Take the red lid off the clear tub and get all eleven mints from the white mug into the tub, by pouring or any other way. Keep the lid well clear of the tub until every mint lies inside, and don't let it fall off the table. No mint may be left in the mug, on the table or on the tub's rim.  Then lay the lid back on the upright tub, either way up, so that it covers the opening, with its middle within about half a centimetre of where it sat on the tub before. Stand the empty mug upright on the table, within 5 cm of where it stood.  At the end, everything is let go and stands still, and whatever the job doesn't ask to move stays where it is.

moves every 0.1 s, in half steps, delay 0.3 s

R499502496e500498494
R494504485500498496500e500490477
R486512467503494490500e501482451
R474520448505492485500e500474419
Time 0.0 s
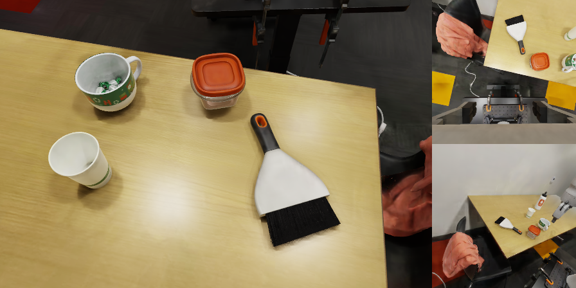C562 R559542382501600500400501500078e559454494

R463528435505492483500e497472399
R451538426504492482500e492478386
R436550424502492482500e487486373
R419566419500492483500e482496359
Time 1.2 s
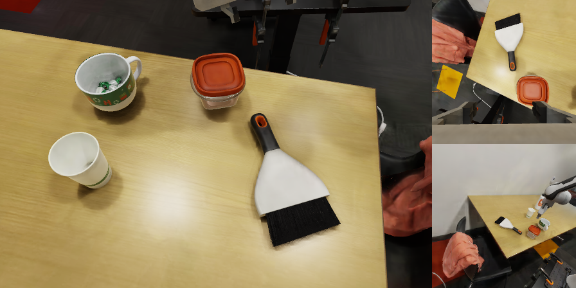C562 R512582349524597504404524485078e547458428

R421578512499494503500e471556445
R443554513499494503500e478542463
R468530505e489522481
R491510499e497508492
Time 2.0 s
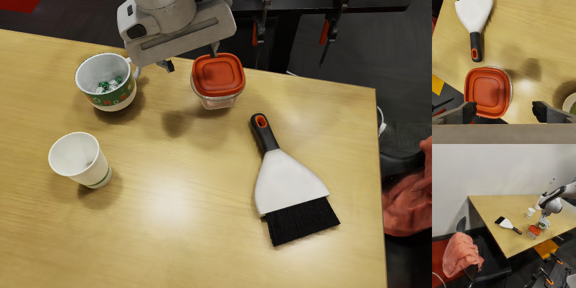C562 R487606351521598505405521479078e537475409

R501510502500504500460
R503522501501506502460
R503534501500506504460
R502536499500506504478
R502530499
R499520498500504500500
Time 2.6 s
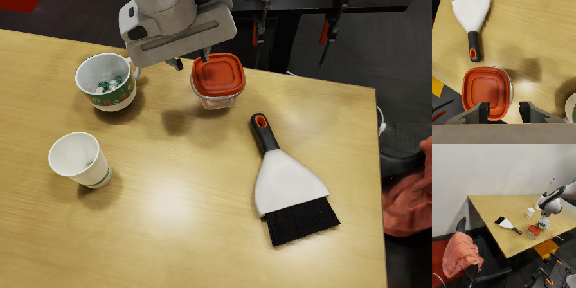C562 R487610352520598504404520482020e537476407

R499516496
R499516498
R499518498
R499518498
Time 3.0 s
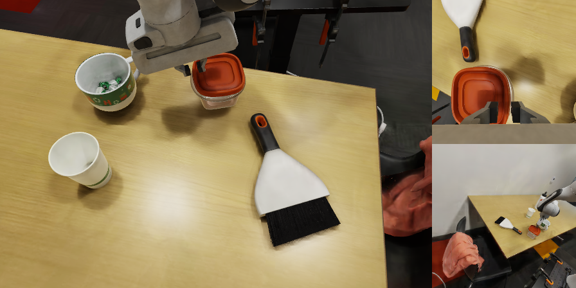C562 R487614352519598504403520485018e537479405

R499516496
R499512498
R499506498
hold
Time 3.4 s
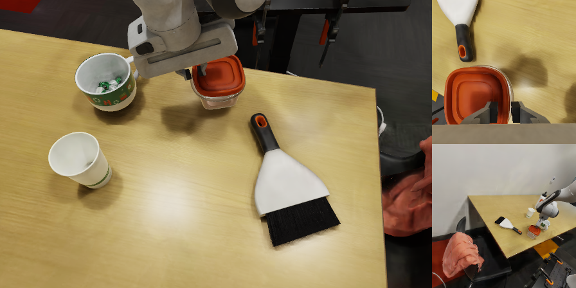C562 R487617352519598504403520485018e536481404

R499502498498500501482
R499502498498500501482
R500502500500500500493
R500500500500500500493
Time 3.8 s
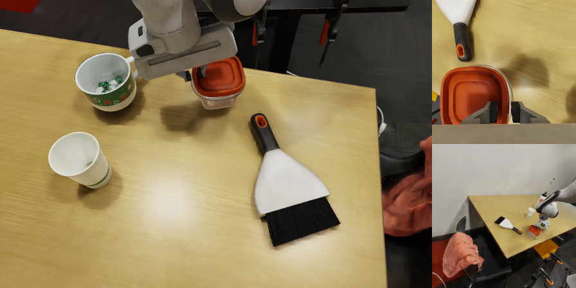C562 R487618352519598503403519485007e536481403

R500500500500500500493
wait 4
R500484500
R499468498
R491456480500514500493
R484458463502526499493
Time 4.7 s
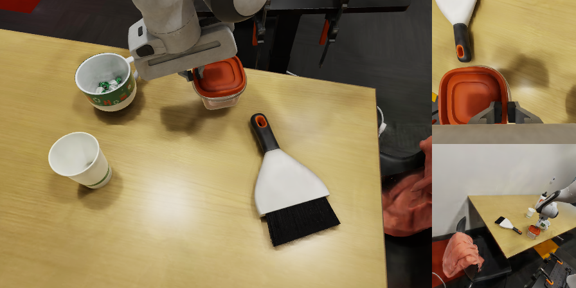C562 R487618352519598503403519484007e536481404

R478478446500532500493
R476494441499534498493
R473502439499536498493
R473500438499536498493
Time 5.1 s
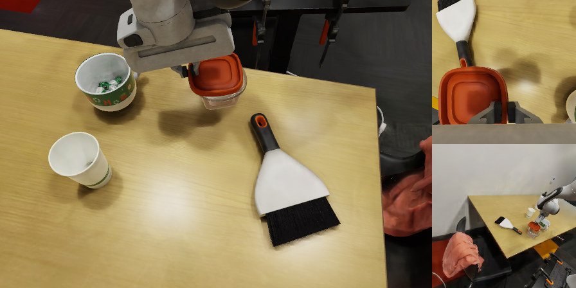C562 R484610345519598499402519500007e536480404

R475498437500536500493
R475504439500536500493
R473514438499536498493
R473522438499536498493
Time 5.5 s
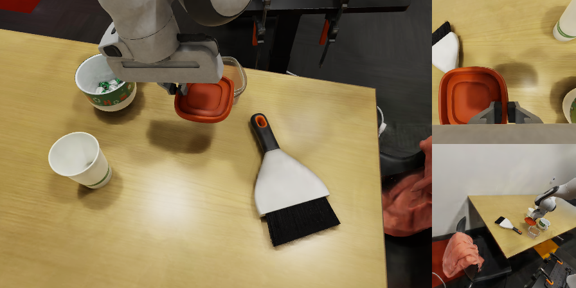C562 R479610332519598493406520527007e535487400

R475538445499530498493
R480550452500526500493
R485550461500522500493
R490548472498514501493
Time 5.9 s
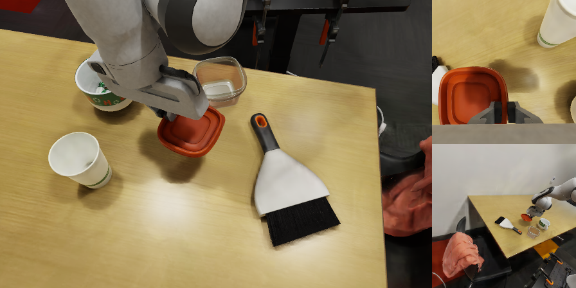C562 R473615320517598488416520550007e533497395

R494544483497508499493
R495542491
R497534491500504500493
R498520490
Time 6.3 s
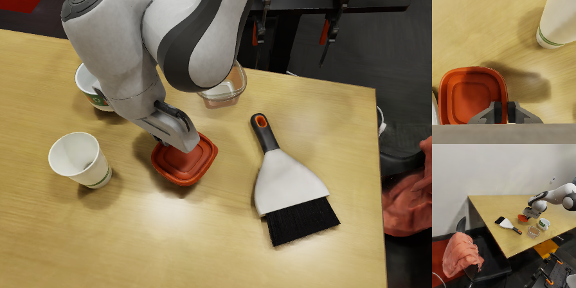C562 R471626315515598486422521559007e531508391

R500516494
R500514496
R500516496
R500514496
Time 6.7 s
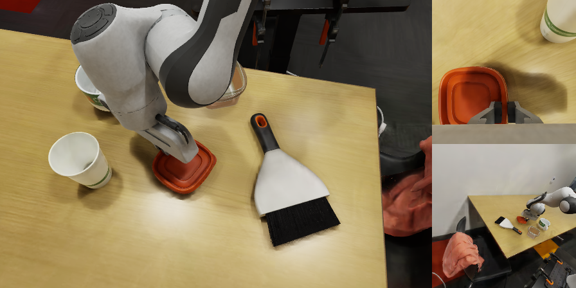C562 R471632314515598486423520561007e530514390

R499512496
R499512496
R500510496
R501506497
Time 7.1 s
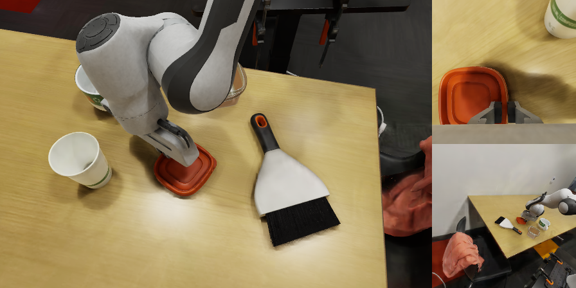C562 R471635314515598486423520561007e529516390

hold
R499498498500500500514
R501498497500500500512
R501498497500500500512
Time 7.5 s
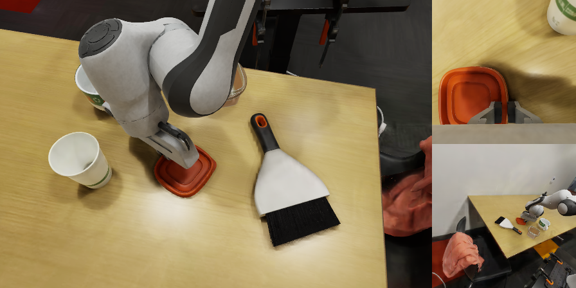C562 R471637314515598486423520561007e529518390

hold
hold
hold
hold
